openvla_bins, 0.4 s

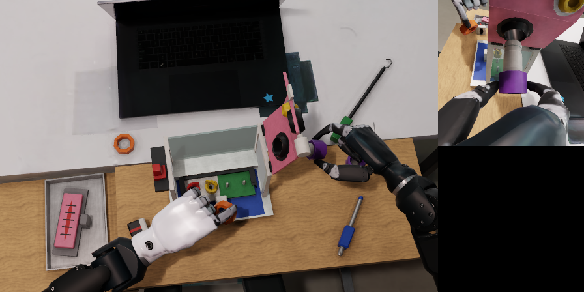R 178 10 1038, -91 11 41, -5 -99 16, 33, tips 10 90 163, 11 146 178, -5 100 117, -19 108 113, -38 117 111. L 6 121 1032, 59 -14 79, 70 -39 -59, 40, tips 10 98 159, 11 161 162, 26 112 111, 34 109 111, 57 108 108. Camera 1117, 0 -37 -93

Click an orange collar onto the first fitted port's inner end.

128 128 128 128 128 128 0 128 128 128 128 128 128 128 128 128 128 128 128 128 128 128 137 108 119 83 160 111 0 128 128 128 128 128 128 128 128 128 128 128 128 128 128 128
